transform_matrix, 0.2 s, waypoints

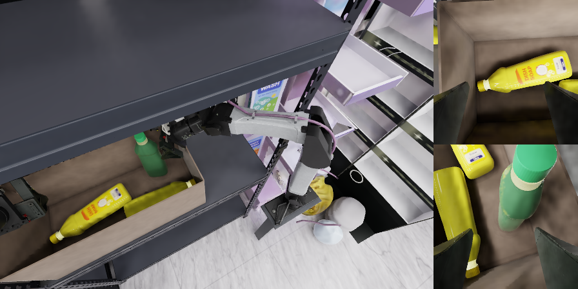R 319 -32 227, 29 83 -47, 96 -28 8, 72. L 274 336 290, 81 -3 -58, -4 -100 -1, 87. Camera -86 -22 800, 48 -26 -84, -47 -88 0
right matrix: 0.065 0.955 0.288 0.319 0.477 -0.284 0.832 -0.032 0.876 0.084 -0.474 0.227; gripper: 0.072
left matrix: 0.579 -0.041 0.814 0.274 -0.033 -0.999 -0.027 0.336 0.815 -0.011 -0.580 0.290; gripper: 0.087

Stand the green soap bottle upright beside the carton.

right matrix: 0.094 0.957 0.274 0.333 0.462 -0.286 0.840 -0.026 0.882 0.048 -0.469 0.232
left matrix: 0.579 -0.041 0.815 0.274 -0.033 -0.999 -0.027 0.336 0.815 -0.011 -0.579 0.290
